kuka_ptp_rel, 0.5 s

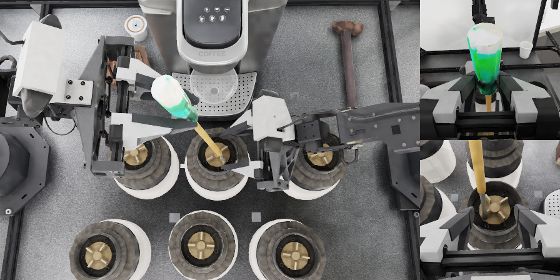R joints 0 -8 43 -6 -1 6, -3 -19 164, -1 82 -57, 100 1 -1, 50. L joints -2 -26 28 2 9 -2, -16 32 400, -3 -98 -18, -100 3 -1, 23. Camera -163 -2 805, 27 2 -96, 0 -100 -2

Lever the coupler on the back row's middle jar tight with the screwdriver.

R: PTP_REL {A1 0.01, A2 -0.07, A3 -0.05, A4 -0.44, A5 0.13, A6 0.44}
R: GRIP(50.1)
L: PTP_REL {A1 -0.03, A2 -0.04, A3 -0.04, A4 0.15, A5 0.07, A6 -0.15}
L: GRIP(0.0)
